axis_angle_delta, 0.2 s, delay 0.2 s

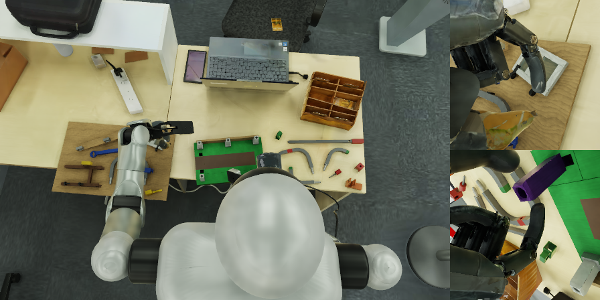R 339 -84 55, 5 -15 -99, 99 12 3, 35, tips 26 106 127, 18 148 136, 2 107 74, -19 110 78, -39 109 74. L 420 267 114, -45 -22 -87, -83 -25 49, 23, tips 55 -114 113, 57 -143 128, 28 -105 67, 7 -114 72, -12 -119 68. Camera -21 46 1323, 33 1 -94, 3 -100 0

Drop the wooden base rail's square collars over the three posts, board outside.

right position: 0.0 -0.6 0.6; rotation: 0.05 1.00 0.07 0.2; gripper: 4.1; thumb: 0.0 0.1 0.0; index: 0.0 0.0 0.0
left position: 1.2 11.6 -1.3; rotation: 0.95 -0.27 -0.17 25.9; gripper: 2.4
